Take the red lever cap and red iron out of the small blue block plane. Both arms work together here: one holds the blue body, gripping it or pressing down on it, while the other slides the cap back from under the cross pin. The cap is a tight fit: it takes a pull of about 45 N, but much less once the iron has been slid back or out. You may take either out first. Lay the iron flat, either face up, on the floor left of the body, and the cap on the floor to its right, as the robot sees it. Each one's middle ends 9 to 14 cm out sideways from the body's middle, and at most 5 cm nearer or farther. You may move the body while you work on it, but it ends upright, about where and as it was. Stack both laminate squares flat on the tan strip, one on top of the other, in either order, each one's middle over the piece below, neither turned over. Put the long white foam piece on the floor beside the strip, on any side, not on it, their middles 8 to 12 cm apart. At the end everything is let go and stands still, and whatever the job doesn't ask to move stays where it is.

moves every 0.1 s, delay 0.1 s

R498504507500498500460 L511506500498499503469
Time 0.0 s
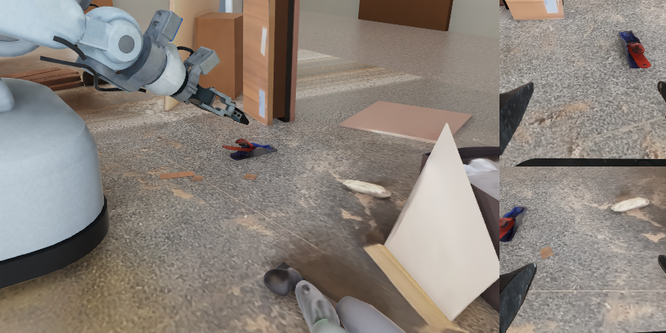C523 R495572478560559554567499426102e388493380 L437570567574558534541500409102e304495508

R496508515500497500460 L522512499497499506469
R492515528500494501464 L540516499496499508476e534543521
R489520535500492501483e525520503 L550522499494498510493e549552527
R488523540501491500493e529523504 L557523499494498510500
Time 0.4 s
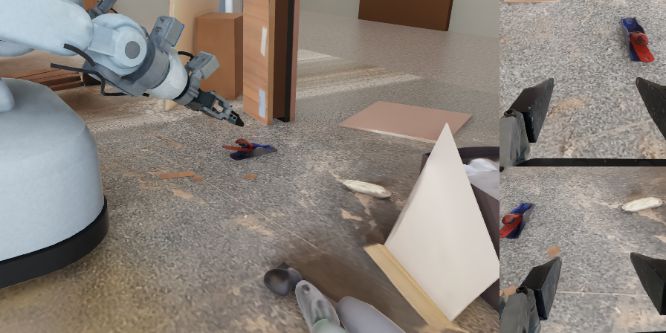C523 R493576486557560557571499430060e392498382 L447577567566568532544500410071e314506514

R488524541500491500500 L557524499493498511500
R488525542500491501500 L557525498493498512500e561525628
R488524543500490501500 L555531502495500516500e578515629
R487525542500490501500 L559535501494500518500e597509601
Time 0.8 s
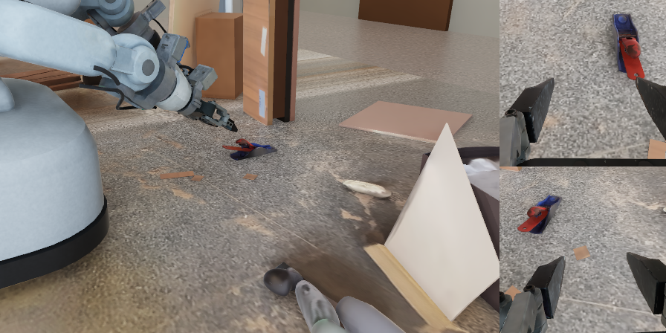C523 R489585502549559564579499439056e402507386 L468585565556579526548495412071e337521538

R487524542500491501500 L560534506495499518500e604502572
R488523538500492501500e526519516 L559529509496499515500e599495545
R489521535500492501500e527517515 L556527507496498513500
R491518528500493500500 L546525507497498512500
